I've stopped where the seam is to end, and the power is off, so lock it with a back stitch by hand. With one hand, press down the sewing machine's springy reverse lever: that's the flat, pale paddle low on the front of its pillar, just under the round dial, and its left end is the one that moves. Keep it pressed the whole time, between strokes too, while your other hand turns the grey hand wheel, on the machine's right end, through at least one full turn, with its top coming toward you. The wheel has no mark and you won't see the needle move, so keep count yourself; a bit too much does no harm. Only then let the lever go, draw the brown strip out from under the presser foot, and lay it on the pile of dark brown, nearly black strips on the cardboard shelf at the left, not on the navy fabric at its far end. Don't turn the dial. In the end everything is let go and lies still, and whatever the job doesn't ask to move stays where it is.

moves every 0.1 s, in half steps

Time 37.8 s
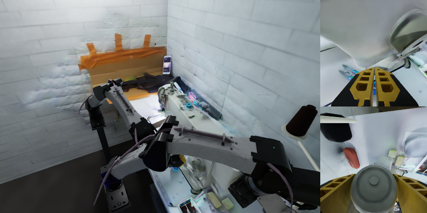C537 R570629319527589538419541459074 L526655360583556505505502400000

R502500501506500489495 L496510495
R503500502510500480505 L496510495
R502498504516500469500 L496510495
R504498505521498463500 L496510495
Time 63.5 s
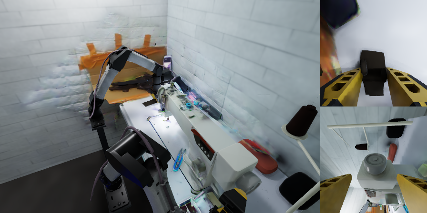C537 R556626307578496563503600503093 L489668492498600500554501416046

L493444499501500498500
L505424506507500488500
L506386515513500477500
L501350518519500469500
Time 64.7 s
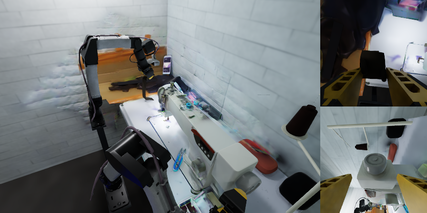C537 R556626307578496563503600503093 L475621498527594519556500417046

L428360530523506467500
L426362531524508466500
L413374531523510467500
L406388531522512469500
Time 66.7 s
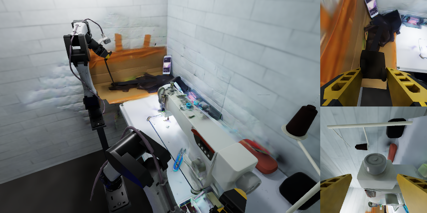C537 R556626307578496563503600503093 L406600526557576531553494416046

L506456502518504493500
L506458502516504495500
L506464499514502495500
L505476496510502497500
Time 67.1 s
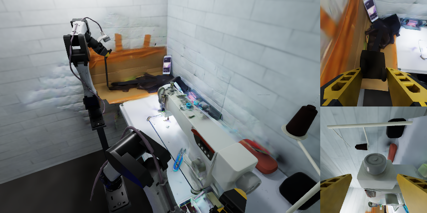C537 R556626307578496563503600503093 L407596527559574533552497415046

L504484495
L501486496
L501490496
L500496497
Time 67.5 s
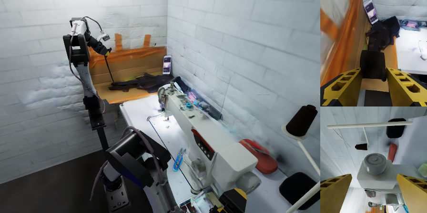C537 R556626307578496563503600503093 L407594527559572535552499414046

hold
hold
hold
hold
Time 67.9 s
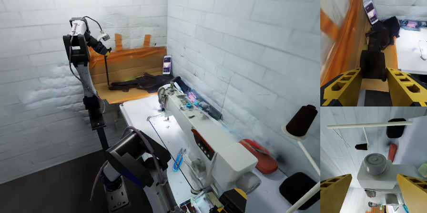C537 R556626307578496563503600503093 L407594526559572535552500414046

hold
hold
hold
hold
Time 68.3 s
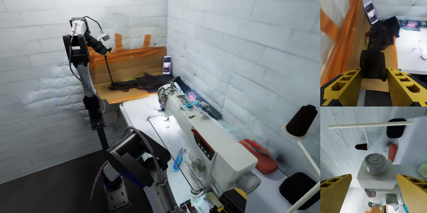C537 R556626307578496563503600503093 L407594526559572535552500414046

hold
hold
hold
hold
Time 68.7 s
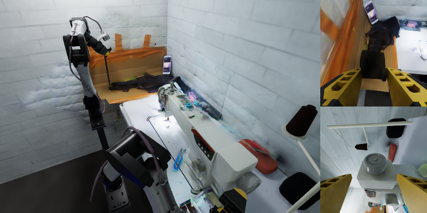C537 R556626307578496563503600503093 L407594526559572535552500414046

hold
hold
hold
hold
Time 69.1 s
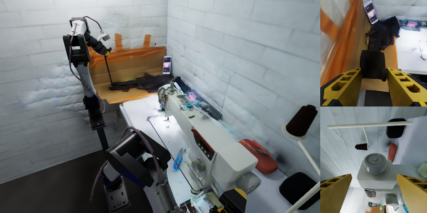C537 R556626307578496563503600503093 L407594526559572535552500414046

hold
hold
hold
hold
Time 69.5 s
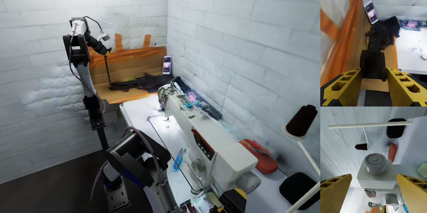C537 R556626307578496563503600503093 L407594526559572535552500414046

hold
hold
hold
hold
hold
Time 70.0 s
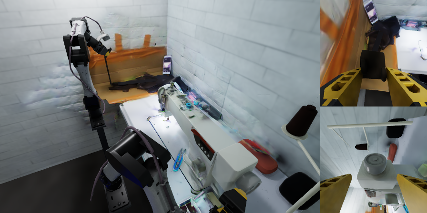C537 R556626307578496563503600503093 L407594526559573535552499414046

hold
hold
hold
L504508501500502500500
L509516502499504502500
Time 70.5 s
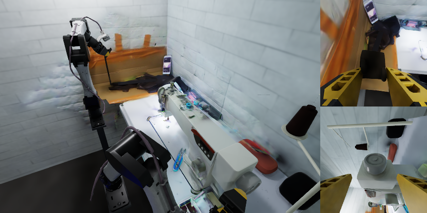C537 R556626307578496563503600503093 L407595527559573535552499414046

L522536504498512503500
L534550506499516504500
L557564508497522508500
L571570510496526512500
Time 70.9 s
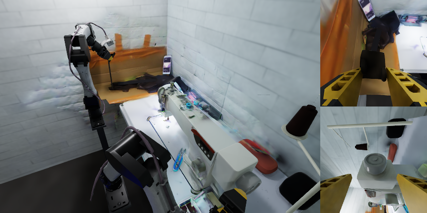C537 R556626307578496563503600503093 L413604528560574530544500410046

L581572512492526517500
L583580514488522519500
L582586518487518520500
L581588517486516522500
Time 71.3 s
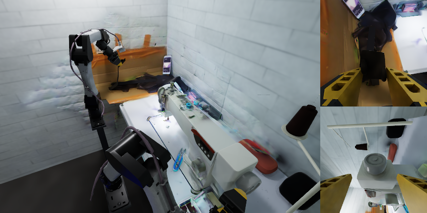C537 R556626307578496563503600503093 L428615531557580519529502404046

L581586517487512523500
L579586518487508523500
L579588518489502524500
L578588520489498524500
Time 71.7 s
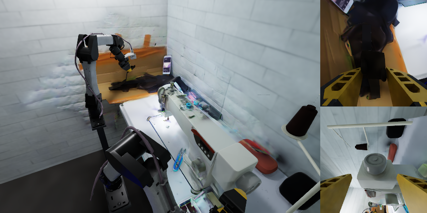C537 R556626307578496563503600503093 L443628534549586511522501402046

L578586520489494527500
L578582523491494528500
L582574531495494526500
L585566538500494523500
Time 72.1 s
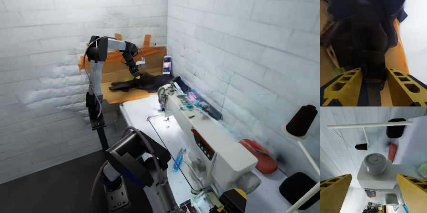C537 R556626307578496563503600503093 L457643535537593504520497402046

L582558538502494524500
L577554534500494526500
L568542530500494526500
L559536525500494526500
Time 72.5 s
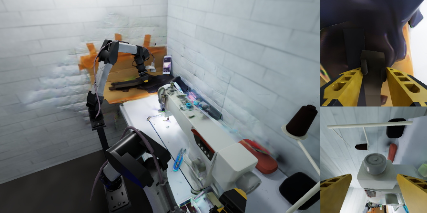C537 R556626307578496563503600503093 L469652539525597502521497402046

L541524522502494520500
L530516520503496515500
L515506514503496510500
L510502513504498505500
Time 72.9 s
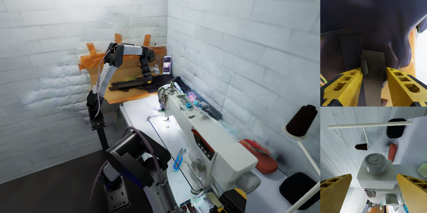C537 R556626307578496563503600503093 L473655541519598502523498403046

L507502508
L508504506
L508506503
L508506503
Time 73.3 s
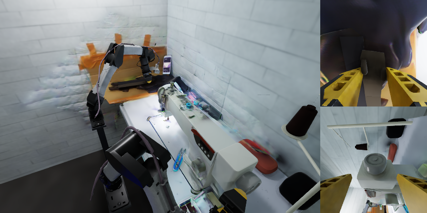C537 R556626307578496563503600503093 L473655542518598503523499403046

L506504502
L504502501
hold
hold
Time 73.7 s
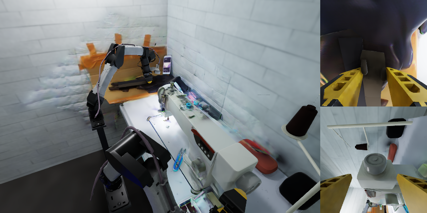C537 R556626307578496563503600503093 L474655542517598503523499403046

hold
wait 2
L500500500500500500520
L500500500500500500520
L500500500500500500511
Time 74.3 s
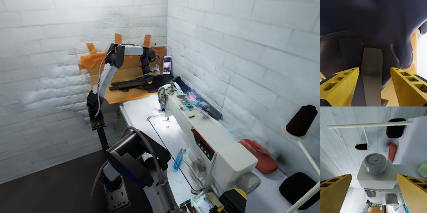C537 R556626307578496563503600503093 L474655542517598504523500403065

hold
hold
hold
L498488499501500496500
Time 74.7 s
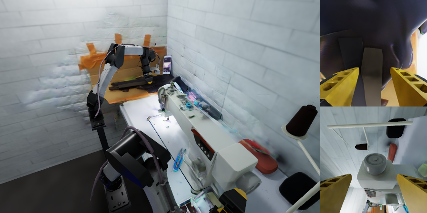C537 R556626307578496563503600503093 L474655542517598504523500403065

L496474499501500493500
L487442497504500485500
L479410494507500475500
L464380487508500471507
L449362491510500467507
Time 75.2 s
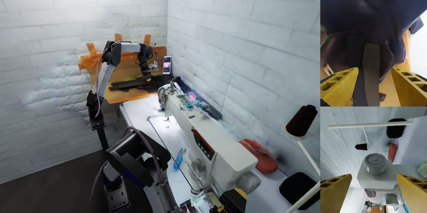C537 R556626307578496563503600503093 L471646541524597506524500403070

L440368486509502469509
L434382477505506474506
L438400472503506477508
L444410474502508478506
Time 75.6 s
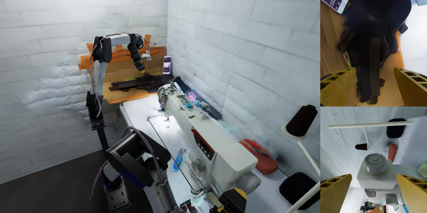C537 R556626307578496563503600503093 L461629540534594509526500403081

L460430477502508481505
L473446482502508484500
L488458486505506486500
L494466488504506488500
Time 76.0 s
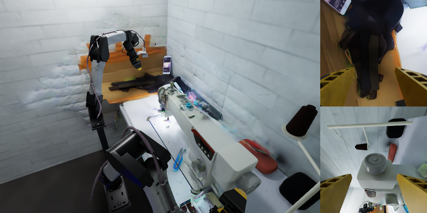C537 R556626307578496563503600503093 L457624539537592508525498403084

L496468489506504489500
L495470491505504491500
L493472489505504491500
L492472491505502491500
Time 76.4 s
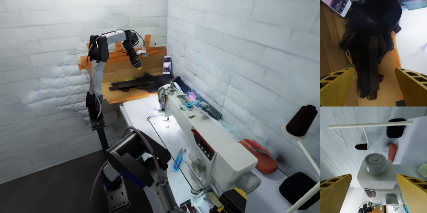C537 R556626307578496563503600503093 L457622538539592508524499403084

L493476492503502492500
L496488495
hold
L500508497
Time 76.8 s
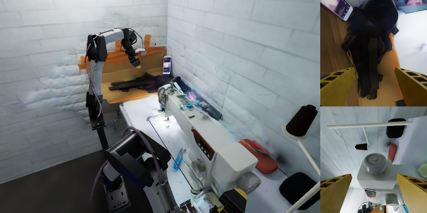C537 R556626307578496563503600503093 L457620537542590509523499403084

L500504500
hold
hold
hold
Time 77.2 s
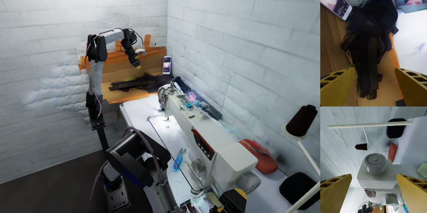C537 R556626307578496563503600503093 L457620537542590508523499403084

hold
hold
hold
hold
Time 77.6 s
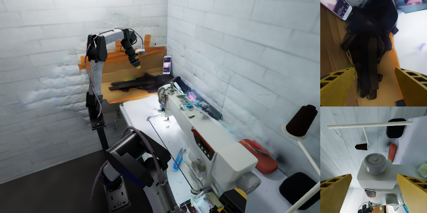C537 R556626307578496563503600503093 L457620537542590509523499403084

hold
hold
hold
hold
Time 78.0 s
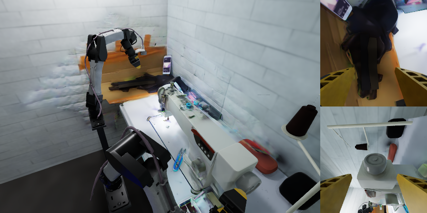C537 R556626307578496563503600503093 L457620537542590509523499403084

done
